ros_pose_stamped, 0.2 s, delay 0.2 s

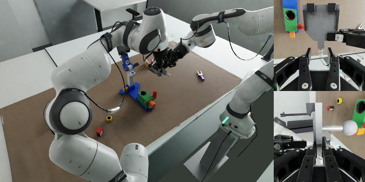R 365 -75 285, -8 93 -35, 2 -35 -94, 11. L 333 -32 317, 3 -34 -94, 8 -94 34, 42. Camera -175 522 868, 57 -42 -70, -59 -81 0
right_pose: {position: {x: 0.3655, y: -0.0750, z: 0.2852}, orientation: {x: -0.820, y: -0.032, z: 0.025, w: 0.571}}
right_gripper: {position: 0.0110}
left_pose: {position: {x: 0.3328, y: -0.0322, z: 0.3167}, orientation: {x: 0.984, y: 0.040, z: 0.009, w: 0.172}}
left_gripper: {position: 0.0425}

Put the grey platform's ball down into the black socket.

right_pose: {position: {x: 0.3659, y: -0.0707, z: 0.2880}, orientation: {x: -0.819, y: -0.033, z: 0.025, w: 0.572}}
right_gripper: {position: 0.0001}
left_pose: {position: {x: 0.3328, y: -0.0323, z: 0.3167}, orientation: {x: 0.984, y: 0.040, z: 0.009, w: 0.173}}
left_gripper: {position: 0.0426}
